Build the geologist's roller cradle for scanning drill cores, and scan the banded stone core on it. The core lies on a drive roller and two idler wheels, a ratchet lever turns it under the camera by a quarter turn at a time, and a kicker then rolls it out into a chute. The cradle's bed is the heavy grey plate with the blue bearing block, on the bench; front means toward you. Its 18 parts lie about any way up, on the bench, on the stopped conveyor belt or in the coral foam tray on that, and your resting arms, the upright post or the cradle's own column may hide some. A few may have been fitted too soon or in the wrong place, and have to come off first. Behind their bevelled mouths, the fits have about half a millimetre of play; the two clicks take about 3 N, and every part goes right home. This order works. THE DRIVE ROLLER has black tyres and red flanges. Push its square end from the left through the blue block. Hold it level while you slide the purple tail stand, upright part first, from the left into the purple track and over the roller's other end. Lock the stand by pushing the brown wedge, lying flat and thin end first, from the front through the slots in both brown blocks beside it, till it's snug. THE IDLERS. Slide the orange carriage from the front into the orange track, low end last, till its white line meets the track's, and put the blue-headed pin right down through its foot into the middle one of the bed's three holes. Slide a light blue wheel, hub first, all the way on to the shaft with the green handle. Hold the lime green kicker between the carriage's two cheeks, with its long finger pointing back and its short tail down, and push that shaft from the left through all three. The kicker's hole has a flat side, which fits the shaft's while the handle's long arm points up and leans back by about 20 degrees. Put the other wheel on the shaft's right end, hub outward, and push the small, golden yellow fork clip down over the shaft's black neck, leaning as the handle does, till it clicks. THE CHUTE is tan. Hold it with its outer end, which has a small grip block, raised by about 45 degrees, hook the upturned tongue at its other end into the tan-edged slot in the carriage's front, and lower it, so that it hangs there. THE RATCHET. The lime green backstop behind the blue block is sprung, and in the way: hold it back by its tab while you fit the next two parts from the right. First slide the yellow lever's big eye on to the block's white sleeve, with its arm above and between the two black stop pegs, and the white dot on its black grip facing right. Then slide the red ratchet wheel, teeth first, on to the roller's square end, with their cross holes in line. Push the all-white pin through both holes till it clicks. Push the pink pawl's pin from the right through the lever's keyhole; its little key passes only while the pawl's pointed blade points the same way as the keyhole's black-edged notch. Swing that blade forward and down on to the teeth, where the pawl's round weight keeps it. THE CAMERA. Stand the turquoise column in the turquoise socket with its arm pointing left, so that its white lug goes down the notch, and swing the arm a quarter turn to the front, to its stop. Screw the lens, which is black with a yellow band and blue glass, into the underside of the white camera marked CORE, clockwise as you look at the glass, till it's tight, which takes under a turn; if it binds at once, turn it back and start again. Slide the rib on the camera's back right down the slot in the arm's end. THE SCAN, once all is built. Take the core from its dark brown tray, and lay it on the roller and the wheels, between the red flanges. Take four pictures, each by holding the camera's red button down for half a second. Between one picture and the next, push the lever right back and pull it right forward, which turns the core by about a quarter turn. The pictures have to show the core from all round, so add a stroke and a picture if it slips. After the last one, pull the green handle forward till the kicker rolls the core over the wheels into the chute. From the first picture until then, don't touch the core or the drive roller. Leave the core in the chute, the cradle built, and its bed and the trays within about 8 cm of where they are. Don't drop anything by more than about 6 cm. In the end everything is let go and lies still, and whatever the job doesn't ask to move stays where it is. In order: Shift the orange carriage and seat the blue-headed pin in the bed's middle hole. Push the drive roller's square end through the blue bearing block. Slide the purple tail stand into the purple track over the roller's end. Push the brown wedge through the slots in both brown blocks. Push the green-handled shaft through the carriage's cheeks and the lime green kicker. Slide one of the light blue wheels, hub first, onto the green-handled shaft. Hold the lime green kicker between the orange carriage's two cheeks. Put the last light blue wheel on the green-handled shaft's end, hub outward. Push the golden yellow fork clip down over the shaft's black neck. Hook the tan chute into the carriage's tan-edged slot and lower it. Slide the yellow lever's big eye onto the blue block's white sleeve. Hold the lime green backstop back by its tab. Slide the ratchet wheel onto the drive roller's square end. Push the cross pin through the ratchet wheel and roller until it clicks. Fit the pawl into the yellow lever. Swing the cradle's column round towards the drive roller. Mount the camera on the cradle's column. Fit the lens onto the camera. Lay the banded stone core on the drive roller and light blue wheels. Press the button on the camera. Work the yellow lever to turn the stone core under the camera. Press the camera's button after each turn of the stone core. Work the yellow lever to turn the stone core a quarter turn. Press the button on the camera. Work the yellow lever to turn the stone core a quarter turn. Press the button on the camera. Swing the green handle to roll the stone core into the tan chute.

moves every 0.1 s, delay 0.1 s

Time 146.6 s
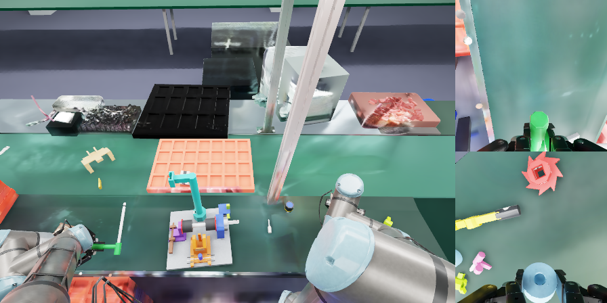C547 R616724374529594519412518544041 L388720340548582531500464593020

R477494493495485506490 L523492504507509507490
R478494493496485506490 L523492503507509507490
R478494493496485505490 L523492503507509507490
R478494493496485505490 L523492503507508507490
R478494493496485505490 L523492504507508507490
